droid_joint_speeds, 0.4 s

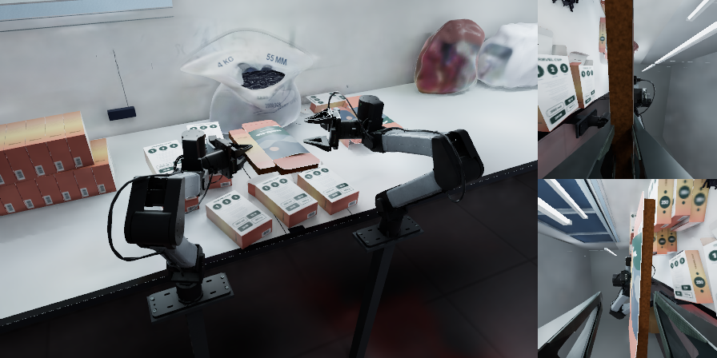R joints 6 50 28 21 -63 90, 234 -134 277, 36 93 -1, -2 0 -100, 67. L joints -26 60 29 26 47 -89, 232 60 253, 29 -96 -6, 7 -4 100, 17. Camera -650 365 819, 75 -31 -58, -38 -92 0

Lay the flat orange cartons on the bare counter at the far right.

[0.00, 0.00, 0.00, 0.00, 0.00, 0.00, 0.33, 0.00, 0.00, 0.01, -0.04, 0.00, 0.02, 1.00]
